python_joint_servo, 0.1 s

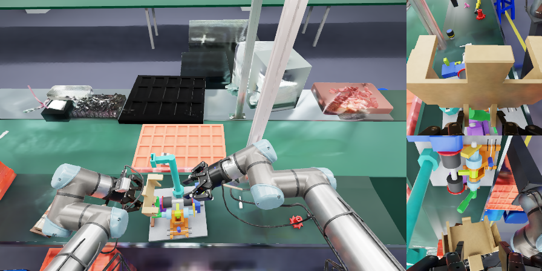R joints 98 -104 122 -106 -36 -92, 316 89 291, -13 80 -58, -99 -15 1, 50. L joints 84 -116 142 -134 -126 -98, 322 250 195, 19 -61 -77, -97 -2 -23, 44. Camera -59 10 974, 68 4 -73, 5 -100 0
right.servo_j([1.707, -1.814, 2.128, -1.850, -0.626, -1.602])
right.gripper.move(0.050)
left.servo_j([1.474, -2.030, 2.484, -2.339, -2.194, -1.709])
left.gripper.move(0.044)

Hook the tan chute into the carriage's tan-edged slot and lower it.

right.servo_j([1.722, -1.815, 2.125, -1.869, -0.619, -1.576])
left.servo_j([1.430, -2.018, 2.533, -2.440, -2.239, -1.820])
left.gripper.move(0.004)
